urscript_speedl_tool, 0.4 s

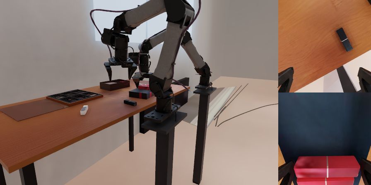R 31 232 1078, 0 100 1, -88 0 47, 89. L -91 135 826, -9 97 23, 93 0 36, 89. Camera 287, 0 24 97, 100 0 0

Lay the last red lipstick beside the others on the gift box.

speedl(in_tool([0.004, 0.002, -0.083, 0.03, 0.01, -0.04]), a=5) # right
rq_move(0) # right
speedl(in_tool([0.000, 0.000, 0.000, 0.00, 0.00, 0.00]), a=5) # left
rq_move(1) # left
